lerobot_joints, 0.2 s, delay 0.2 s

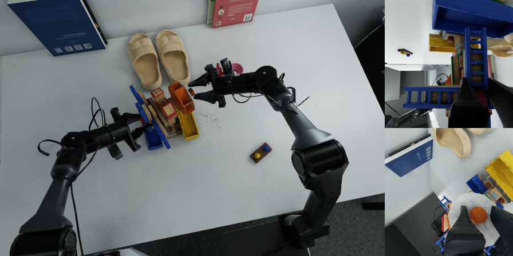R joints 5 119 -91 71 59 19, 463 -67 177, 23 85 -47, -62 -24 -74, 39. L joints -3 102 -64 -76 51 -65, 397 103 156, 34 -79 -51, 93 36 6, 31. Camera 118 13 930, 29 -6 -96, -19 -98 0
{"right_j1.pos": 5.5, "right_j2.pos": 118.7, "right_j3.pos": -90.6, "right_j4.pos": 71.5, "right_j5.pos": 58.6, "right_j6.pos": 19.5, "right_grip.pos": 39, "left_j1.pos": -3.5, "left_j2.pos": 102.1, "left_j3.pos": -64.2, "left_j4.pos": -75.8, "left_j5.pos": 51.4, "left_j6.pos": -65.4, "left_grip.pos": 31}

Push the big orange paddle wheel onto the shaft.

{"right_j1.pos": 1.8, "right_j2.pos": 113.1, "right_j3.pos": -87.2, "right_j4.pos": 69.5, "right_j5.pos": 63.3, "right_j6.pos": 20.1, "right_grip.pos": 40, "left_j1.pos": -3.5, "left_j2.pos": 102.1, "left_j3.pos": -64.2, "left_j4.pos": -75.8, "left_j5.pos": 51.4, "left_j6.pos": -65.4, "left_grip.pos": 17}
